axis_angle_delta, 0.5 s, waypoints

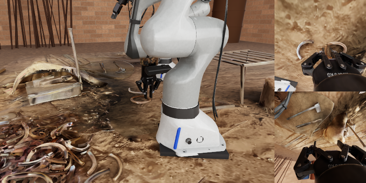R 354 -431 406, 50 1 -86, -2 100 0, 88. L 101 33 23, 1 -3 -100, 89 46 0, 26. Camera 98 936 383, 6 -94 -35, -100 -6 0

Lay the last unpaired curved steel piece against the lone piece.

left position: 4.4 -4.6 4.2; rotation: 0.01 0.02 1.00 34.6; gripper: 3.2
